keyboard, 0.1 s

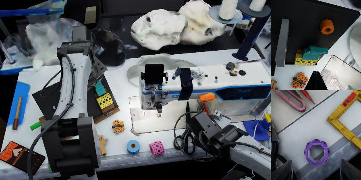R 268 763 320, 23 86 45, 88 1 -48, 59. L -146 624 489, 2 93 37, 71 -27 65, 0. Camera 820, 0 81 58, 100 0 0

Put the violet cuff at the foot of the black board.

R> d1 f2 x1
